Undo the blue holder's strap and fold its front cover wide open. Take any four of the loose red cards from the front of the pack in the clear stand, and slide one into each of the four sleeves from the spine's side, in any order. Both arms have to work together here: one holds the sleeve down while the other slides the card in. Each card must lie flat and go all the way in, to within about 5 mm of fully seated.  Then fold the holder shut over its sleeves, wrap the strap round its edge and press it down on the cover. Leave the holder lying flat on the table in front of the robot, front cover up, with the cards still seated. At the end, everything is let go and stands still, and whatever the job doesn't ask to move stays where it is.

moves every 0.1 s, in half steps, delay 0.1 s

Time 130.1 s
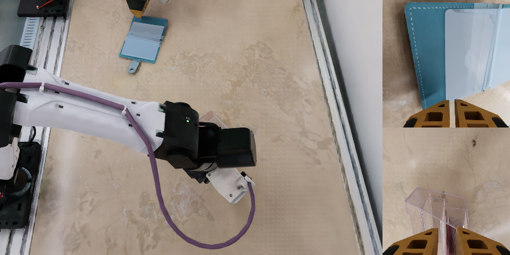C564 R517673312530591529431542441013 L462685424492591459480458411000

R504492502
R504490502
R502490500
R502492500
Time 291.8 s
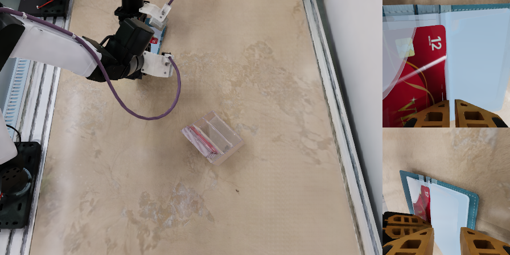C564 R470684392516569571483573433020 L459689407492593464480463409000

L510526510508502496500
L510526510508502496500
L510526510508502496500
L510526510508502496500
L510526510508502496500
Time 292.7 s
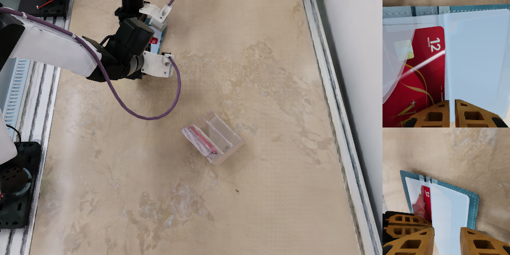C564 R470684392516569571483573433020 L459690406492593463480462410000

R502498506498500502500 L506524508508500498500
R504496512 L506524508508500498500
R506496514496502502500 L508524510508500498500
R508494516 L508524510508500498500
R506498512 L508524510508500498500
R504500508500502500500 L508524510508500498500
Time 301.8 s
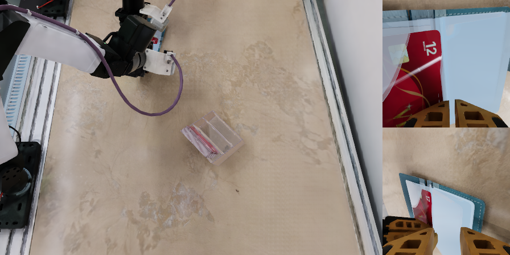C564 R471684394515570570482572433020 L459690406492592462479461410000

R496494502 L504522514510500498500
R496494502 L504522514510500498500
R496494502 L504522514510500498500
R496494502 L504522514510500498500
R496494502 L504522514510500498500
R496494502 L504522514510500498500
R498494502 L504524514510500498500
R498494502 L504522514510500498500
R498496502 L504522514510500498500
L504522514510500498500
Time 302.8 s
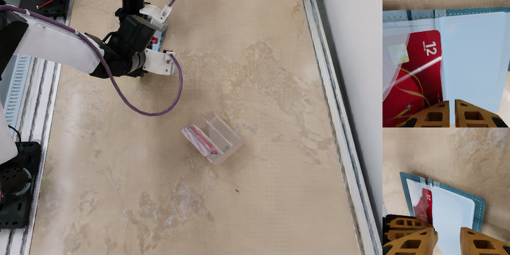C564 R471684394515569570483572433020 L459690406492592462479461410000

L504522514510500498500
L504522514510500498500
R494498496 L504510516510502498500
R492496492 L504500516510502498500
R492496490 L504492516510502498500
R496494492500498500500 L506490516510502496500
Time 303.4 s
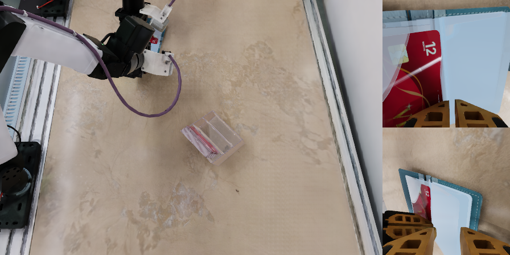C564 R470684393515569571483572433020 L459690406492592462479461410000

R500496496 L506484518510500496500
L506480520508500498500
R504500502500500500500 L506480520508500498500
R508498506500502498500 L506480518508500498500
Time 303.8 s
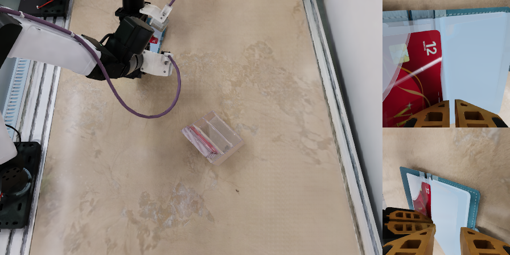C564 R469683392514569571484572433020 L459689406492593463478462410000

R508498506 L506484516506498498500
R508498506 L506488514506498498500
R508498506 L506488512
R508498506 L506488512
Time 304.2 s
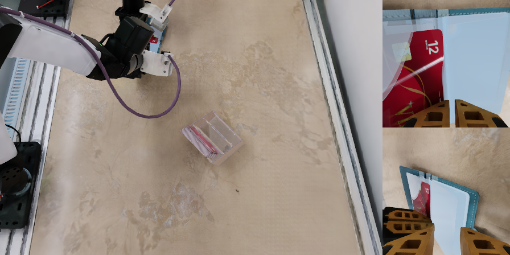C564 R469683392514569571484572433020 L459689407492593465478464410000

R508498506 L506488512
R508498506 L506488512
R508498504 L506488512
R508498504 L506488512
R508498504 L504490510
R506498504 L504490506
R508498504 L502490502
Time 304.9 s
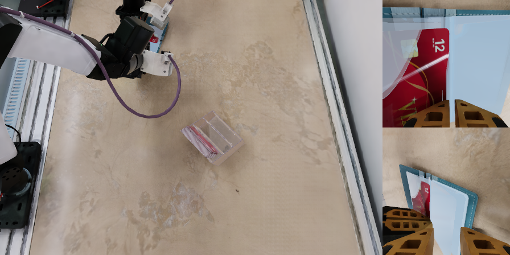C564 R469683392514569571484572433020 L459689408492594467479466408000

R506498504 L502490498
R506498504 L502490498
R506500504 L502492498
R506500504 L502492498
R506500504 L502492498
R506498504 L502490498
R506500504 L502490498
R506500504 L502492498
R504500502 L502492496
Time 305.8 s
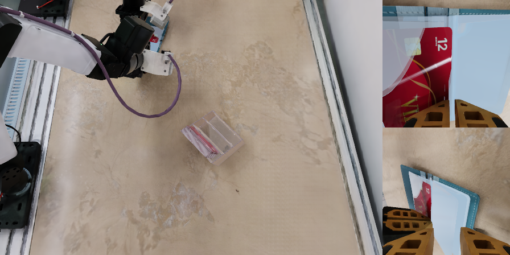C564 R470682392515569571484572433020 L459689409492594468479467408000

R506500502 L502492496
R506502502 L502492496
R504502502 L502492496
R504502504 L502492496
R504502504 L502492496
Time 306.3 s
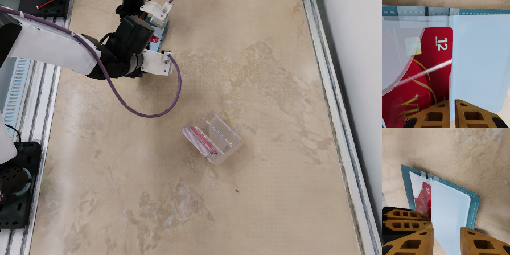C564 R470682392515569571484572433020 L459689409492594468479467408000

R504502502 L504494496
R506502502 L504496494
R506502502 L504496494
R504502502 L504496494
R504502502 L504496494
R504502502 L504496494
R504502502 L504502496
R504502502 L504508498
R504502502 L504512500
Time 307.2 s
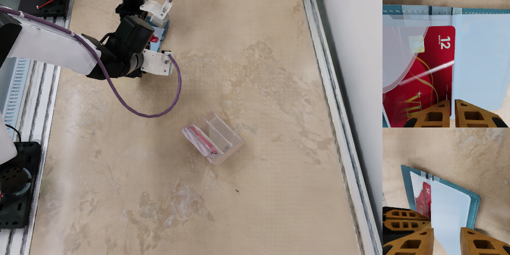C564 R470682392515569571484573433020 L459689409493595469479468408000

R504502502 L504518502
R504502502 L502520502
R504502502 L500520500
R504502502 L498522500
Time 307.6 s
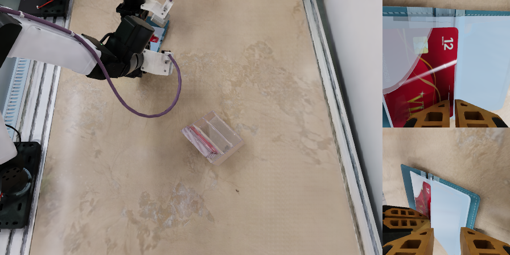C564 R470682392515569571484573433020 L460689410493595468479467408000

R504502502 L494518498
R504504500 L494516500
R502504500 L494516500
R502504500 L494516500
R502504500 L494516498
R502504500 L496516498
R502506500 L496516498
R502506500 L496516498
R502506500 L496516498
R502506498 L496516498
R502506498 L494514498
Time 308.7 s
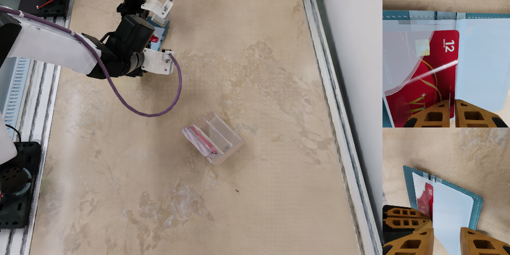C564 R470682393515569571484573433020 L460689410494594468478467408000

R500504500 L494514500
L494514500
L494514500
L494514500
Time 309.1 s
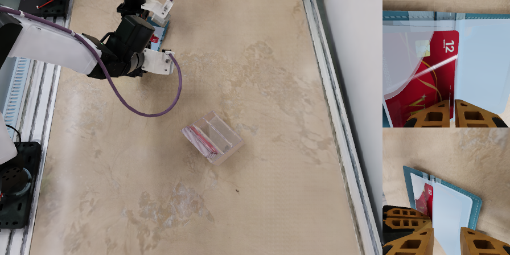C564 R470682393515569571484573433020 L460689410494594467478467408000

L494514500
L494514500
L494514500
L494514500
L494514500
L494514500
L494500500
L494486500
L494478498
L496468498
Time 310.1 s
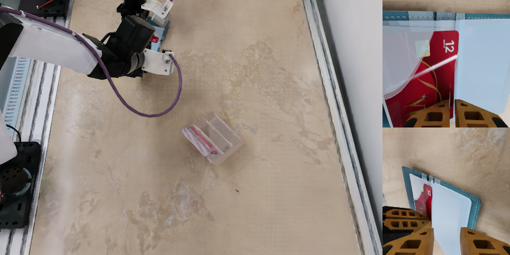C564 R470682393515569571484573433020 L460689410494594467478467408000

L496468498
L500470496
L502476494
L504482494
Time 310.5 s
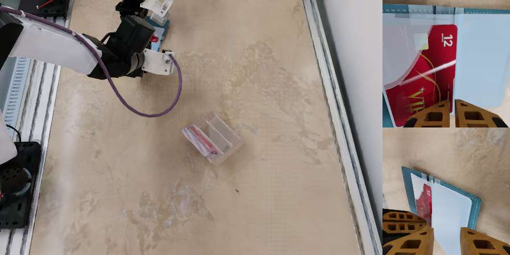C564 R470682393515569571484573433020 L460688410493594468479467408000

L504484494
L504484494
L504484494
L504484494
L504484494
L502484496
L500488496
L498492498
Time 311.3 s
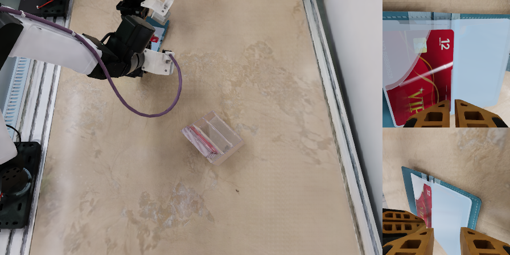C564 R470682393515569571484573433020 L460687410493594467478467408000

L498494498
L498494498
L500492498
L500492496
L500492496
L500494496
L498494498
L498494498
L498494498
L498494498
L498494498
L498494498
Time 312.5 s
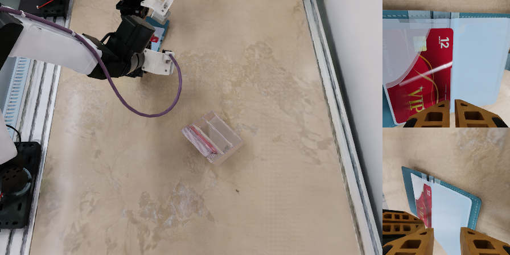C564 R470682393515569571484573433020 L460686410493594468479467408000

L498498498
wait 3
L502504492498504500500
L504508486498506500500
L506512482496508498500
L508516482496510498500
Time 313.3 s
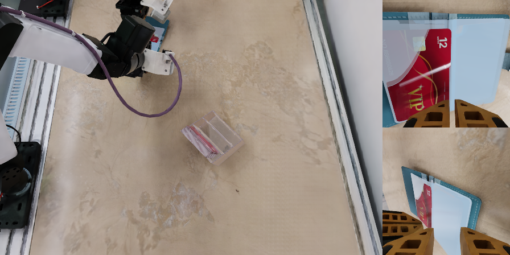C564 R470682393515569571484573433020 L461685410494594467478467408000

L506520480496510500500
L506520482496510500500
L506518482496508500500
L502514490498504502500
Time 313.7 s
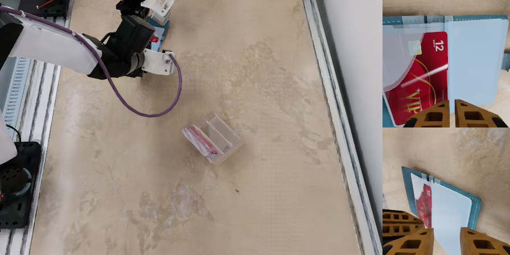C564 R470682393515569571484573433020 L461686409493594467475467409000

L500514494500502502500
L500516492
L500516492
L500516492
L500516492
L500516492
L500514494
L502510496
